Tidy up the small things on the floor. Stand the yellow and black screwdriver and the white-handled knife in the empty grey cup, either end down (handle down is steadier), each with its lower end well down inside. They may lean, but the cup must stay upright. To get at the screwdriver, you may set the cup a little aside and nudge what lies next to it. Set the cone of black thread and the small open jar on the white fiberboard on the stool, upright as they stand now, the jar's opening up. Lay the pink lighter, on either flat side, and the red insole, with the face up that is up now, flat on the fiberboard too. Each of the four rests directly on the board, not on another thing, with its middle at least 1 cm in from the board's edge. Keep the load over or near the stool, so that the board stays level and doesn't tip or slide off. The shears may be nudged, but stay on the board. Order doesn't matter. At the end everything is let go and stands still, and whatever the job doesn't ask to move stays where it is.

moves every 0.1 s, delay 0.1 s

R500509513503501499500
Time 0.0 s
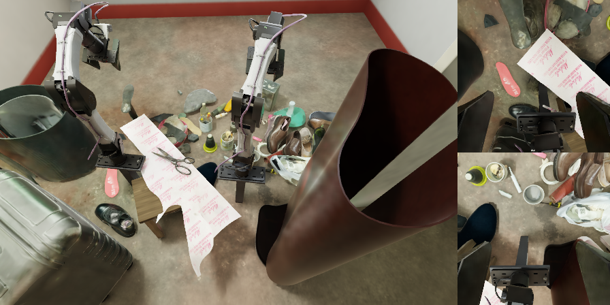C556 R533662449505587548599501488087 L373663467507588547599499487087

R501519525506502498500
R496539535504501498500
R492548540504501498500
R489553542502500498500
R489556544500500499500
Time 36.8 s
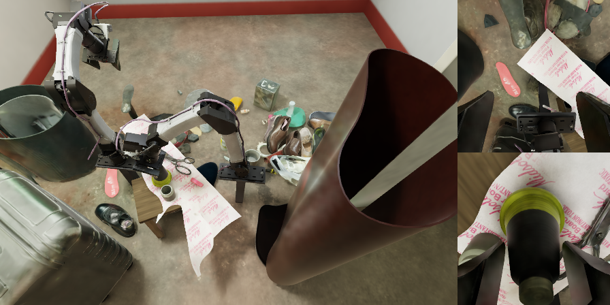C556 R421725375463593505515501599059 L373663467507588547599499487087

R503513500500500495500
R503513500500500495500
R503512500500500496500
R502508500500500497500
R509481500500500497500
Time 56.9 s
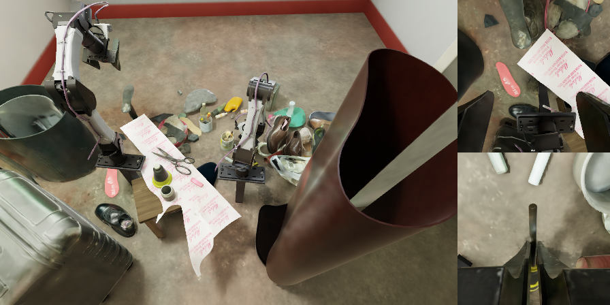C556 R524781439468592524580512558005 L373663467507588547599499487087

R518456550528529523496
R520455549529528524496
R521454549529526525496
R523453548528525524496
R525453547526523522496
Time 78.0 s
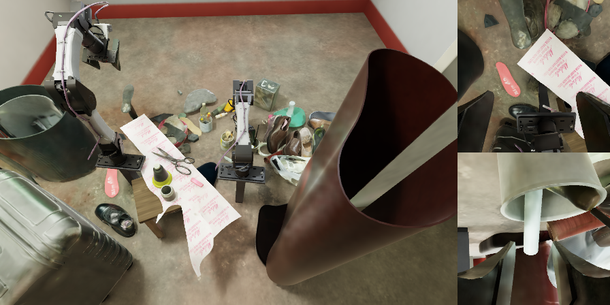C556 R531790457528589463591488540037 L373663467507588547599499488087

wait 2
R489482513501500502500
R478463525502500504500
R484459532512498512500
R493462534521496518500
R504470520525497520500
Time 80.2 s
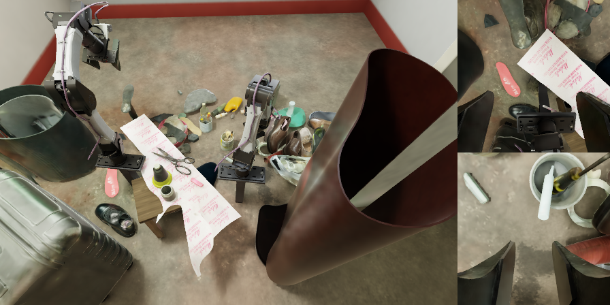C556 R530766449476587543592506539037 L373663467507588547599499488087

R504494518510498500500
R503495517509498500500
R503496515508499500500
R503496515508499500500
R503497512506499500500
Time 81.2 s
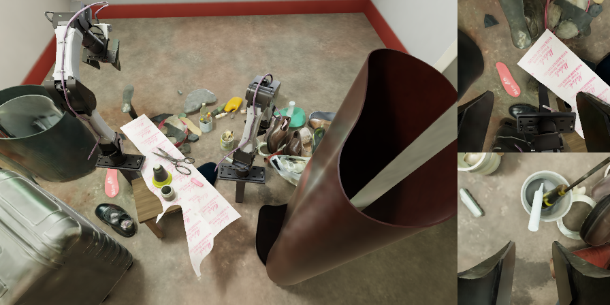C556 R532764453475582551591502541037 L373663467507588547599499488087

R500502499
R500502499
R500502499
R500502499
R500502499
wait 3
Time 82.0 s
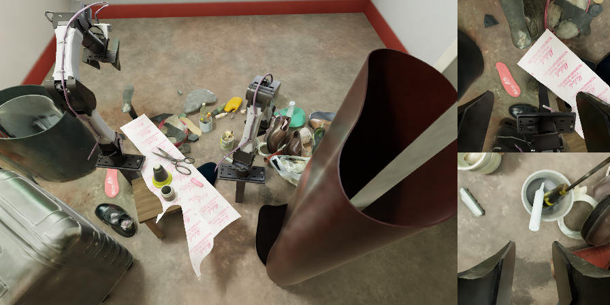C556 R531764453475582551591502541037 L373663467507588547599499488087

hold
L497508502503501500500
L494515504506503500500
L486530499507504500500
L481536497509505499500
L475545494510505498500
L473551494510506498500
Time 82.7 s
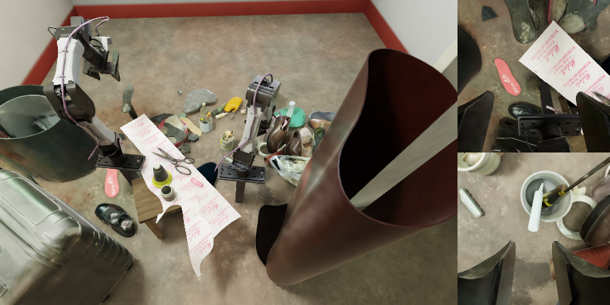C556 R532764453475582551591502541037 L368676463507589545599498488087

L470555494510506498500
L469556494510506499500
L468556494511506500500
L468556494512506501500
L467556494513506502500
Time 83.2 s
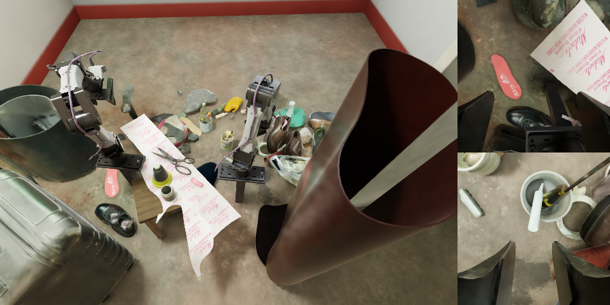C556 R532764453475582551591502541037 L355704453510589544599492492087

L465556494513505503500
L464557493513505504500
L463560492513505504500
L464561489512505505500
L465560487512504506500
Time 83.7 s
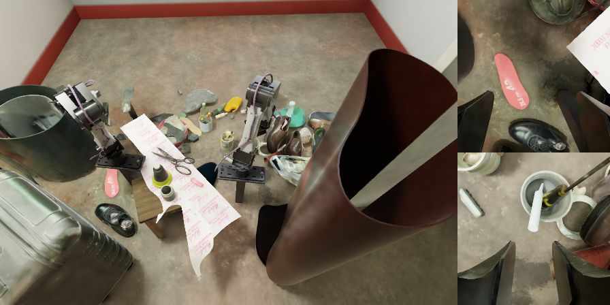C556 R532764453475582551591502541037 L342731442510587549599490496087

L466556486512504508500
L468555484511504508500
L470554481510504509500
L472554479510503509500
L476554477509502510500
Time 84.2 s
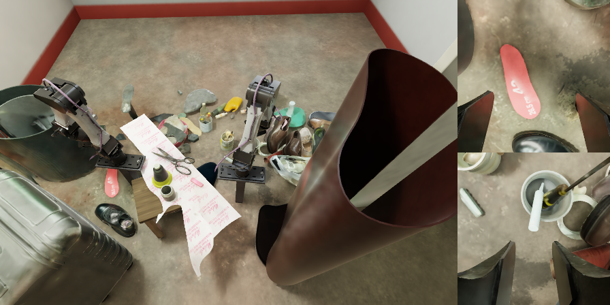C556 R532764453475582551591502541037 L333757430508585553599490500087

L479554476509502510500
L482553475509501512500
L483553474509501512500
L481552474509498514500
L480552475508496516500
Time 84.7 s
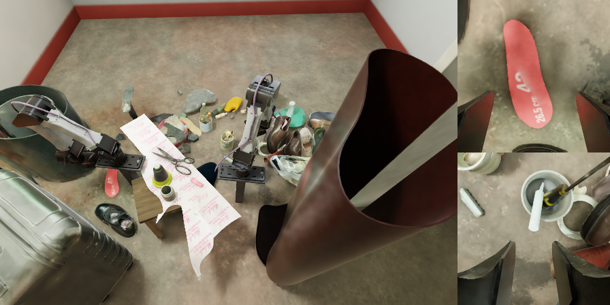C556 R531764453475582551591502541037 L330779418503583556599492506087

L487549484508495513500
L494546494507495510500
L501534509506499505500
L507524518506501501500
L505510516505501500500
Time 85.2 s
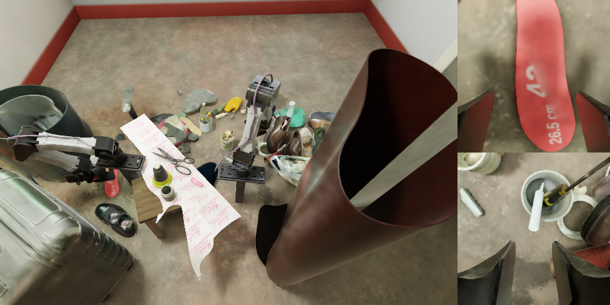C556 R531764453475582551591502541037 L326802409490580559599502515087

L505503514505501499500
L506499510505499498500
L508499508505499497500
L510499508505500496500
L511500509505500496500
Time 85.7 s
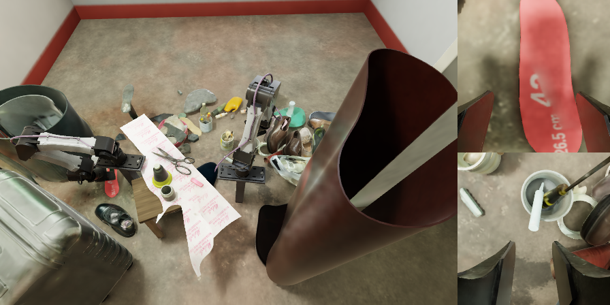C556 R532764453475583551591502541037 L325804411488580559599504514087

L511500507504500496500
L509500506503500496500
L506500503502500498500
L504500502
L504500501
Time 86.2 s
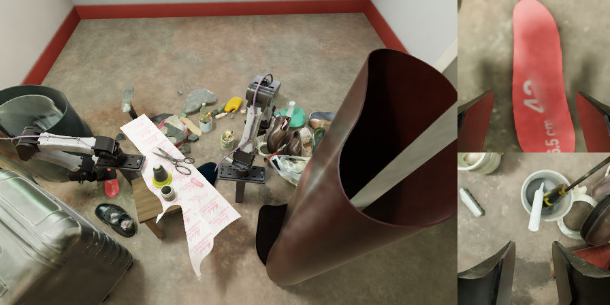C556 R532764453475583551591502541037 L327804413489577562599502515087

L503500500
L502500499
L502500499
L502500499
L502500499
L502500499
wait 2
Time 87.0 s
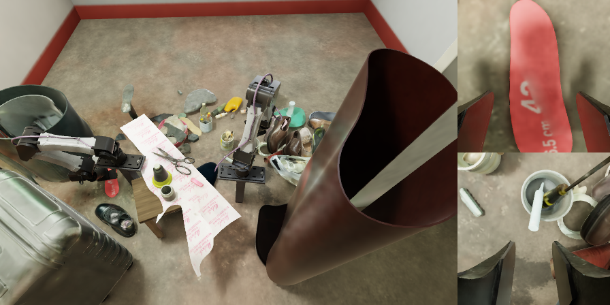C556 R532764453475583551591502541037 L327804413490577563599501515087

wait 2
L498502501
L496504501
L493506502499499501500
L491507502
L490507503499498502500
L488506501499498503500
L488507501499498504500
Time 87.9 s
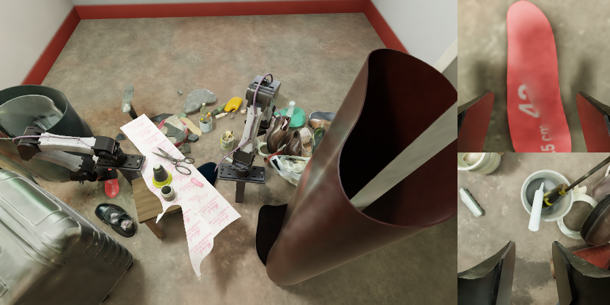C556 R532764453475583551591502541037 L328805414492577563599499515087

L487508502498499504500
L487508503498499505500
L486508503498499505500
L485509502498498505500
L484508501497498505500
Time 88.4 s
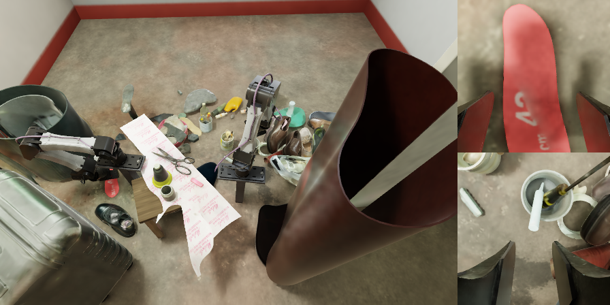C556 R532764453475583551591502541037 L328807416492577563599498515087

L485509502497498505500
L486509502497499505500
L486508500497499505500
L486507499496498505500
L486507499496498505500
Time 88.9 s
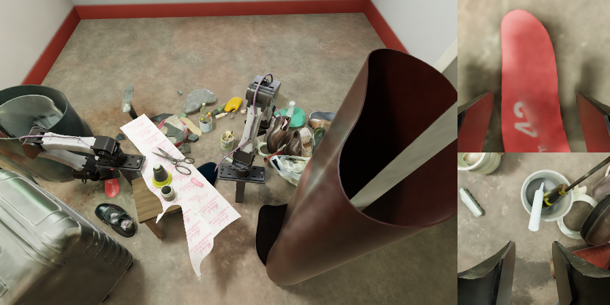C556 R532764453475583551591502541037 L328810418492577563599498515087

L486509499496499505500
L486510499496499505500
L486510498496499505500
L487512497496499504500
L500500500500500500500
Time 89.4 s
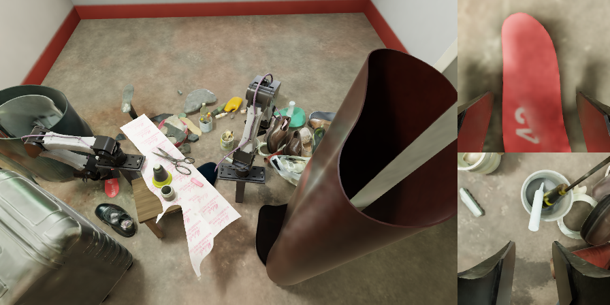C556 R532764453475583551591502541037 L327812419491577563599499514087

L500500500500500500500
L498500500
L497500500
L497500500500500501460
L497500500500500501460
L498500499500500501460
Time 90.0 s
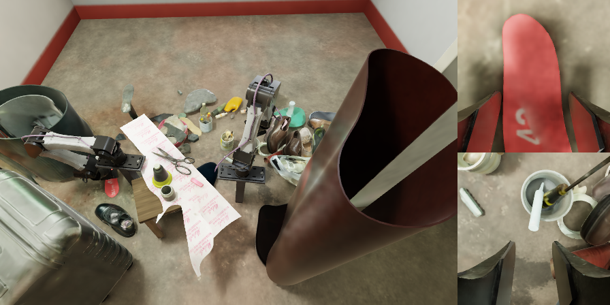C556 R532764453475583551591502541037 L327812419491577563599499514067

L497500499500500501460
L497500500500500501460
L498500500500500501460
L506486500500501497490
L515472499499501493490
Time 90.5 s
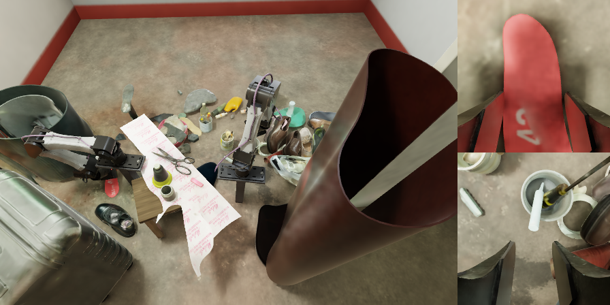C556 R532764453475583551591502541037 L327812419491577563599499514063

L517453502500506493490
L511441505501510496490
L504440508502513499490
L507443511503515498490
L514448511503515496490
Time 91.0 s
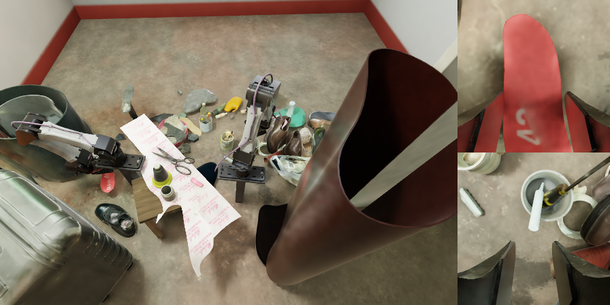C556 R532764453475583551591502541037 L329793420499577564600496507063

L518452511503515495490
L520454510503515495490
L520454511502515496490
L521454511502515496490
L521454511502515497490
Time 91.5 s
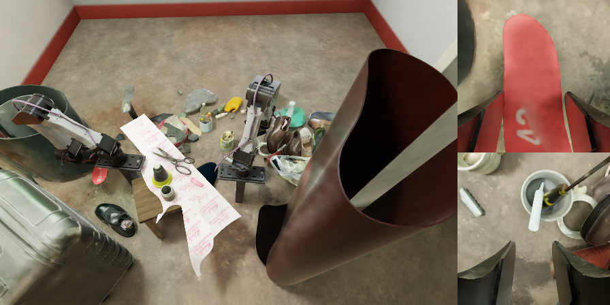C556 R532764453475583551591502541037 L329777423509576564600496491063

L521454511502516497490
L521453511501516497490
L521451512501517498490
L520450512500517499490
L525450511499517499490
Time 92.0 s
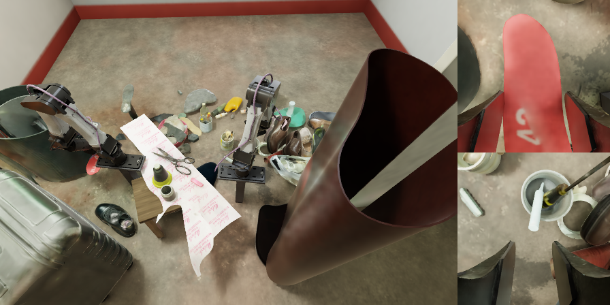C556 R532764453475583551591502541037 L334759428520576562596498472063

L531450510498518498490
L537449509496519498490
L540447508495520499490
L546447508494522501490
L551447506492523502490
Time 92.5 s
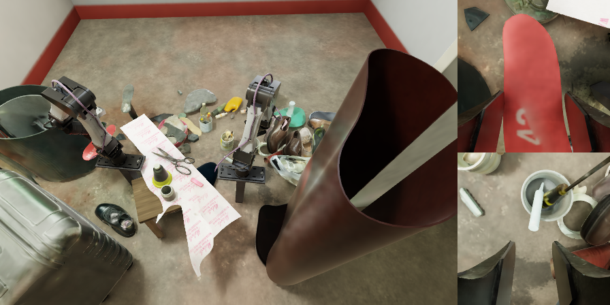C556 R532764453475583551591502541037 L345737436534576555584502446063

L557452504491522503490
L559456501490520503490
L563464497490518503490
L563469495491516503490
L564474491492515503490
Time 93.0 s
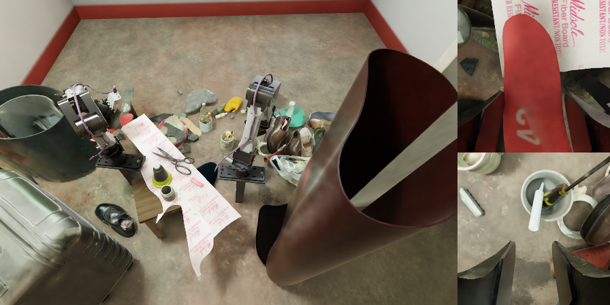C556 R532764453475583551591502541037 L370720441548580536556503417063

L562476490494513504490
L561478487496512503490
L561479487498510502490
L561480485500509501490
L564478486502508499490
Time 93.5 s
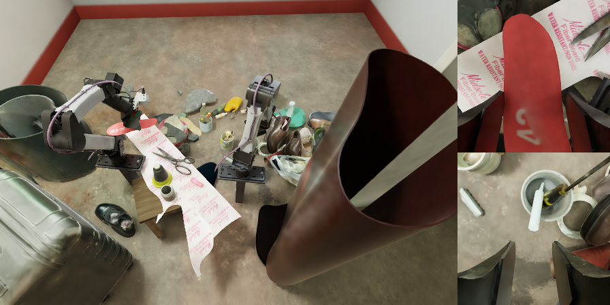C556 R532764453475583551591502541037 L397714433555583511527495404063

L566477485504507497490
L569475485506506495490
L571477481506505494490
L573477479506505493490
L575478475506503491490
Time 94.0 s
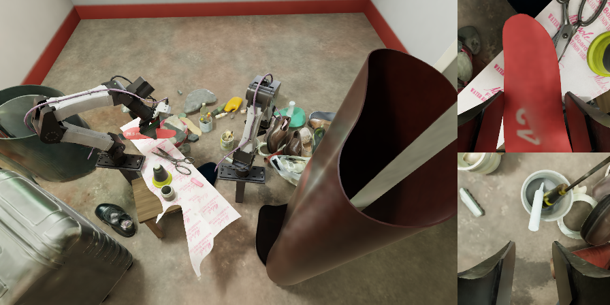C556 R532764453475583551591502541037 L424710414552585488496489401063

L576478471506502489490
L577478466506502487490
L578479462505501486490
L577482459505500485490
L576484455504500484490
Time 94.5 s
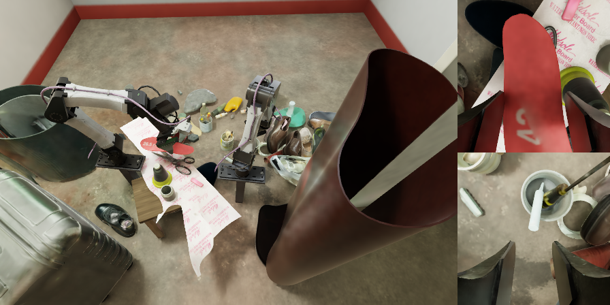C556 R532764453475583551591502541037 L445710394548585479478489403063

L575486451504499483490
L575487447503498482490
L573490444502498481490
L572492441501497480490
L569498440500497480490
